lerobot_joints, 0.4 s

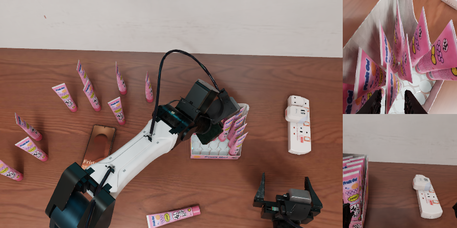R joints 4 1 1 -4 10 -7, 242 -267 196, 99 -12 -6, -11 -98 15, 96. L joints -39 120 99 -31 13 17, 413 -114 145, 33 -54 -78, -86 -51 -1, 19. Camera 75 -4 878, 44 2 -90, 4 -100 0
{"right_j1.pos": 4.2, "right_j2.pos": 1.0, "right_j3.pos": 1.5, "right_j4.pos": -4.0, "right_j5.pos": 10.4, "right_j6.pos": -7.3, "right_grip.pos": 100, "left_j1.pos": -39.2, "left_j2.pos": 120.0, "left_j3.pos": 99.0, "left_j4.pos": -30.9, "left_j5.pos": 12.9, "left_j6.pos": 16.7, "left_grip.pos": 20}

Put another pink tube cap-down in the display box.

{"right_j1.pos": 4.2, "right_j2.pos": 1.0, "right_j3.pos": 1.5, "right_j4.pos": -4.0, "right_j5.pos": 10.4, "right_j6.pos": -7.3, "right_grip.pos": 100, "left_j1.pos": -34.5, "left_j2.pos": 108.6, "left_j3.pos": 96.7, "left_j4.pos": -37.6, "left_j5.pos": 15.0, "left_j6.pos": 20.9, "left_grip.pos": 35}
